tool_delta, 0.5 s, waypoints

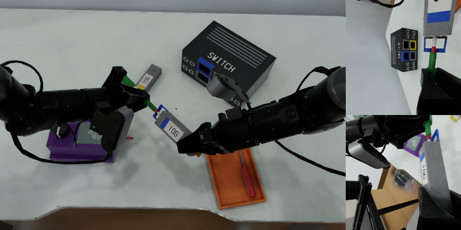R 33 537 229, -83 55 -2, 52 78 35, 24. L -57 548 332, 76 51 41, -34 84 -42, 15. Camera 707, 1 88 48, 100 -1 0

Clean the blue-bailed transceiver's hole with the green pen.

R486502492499499502476 L473507496498494495485
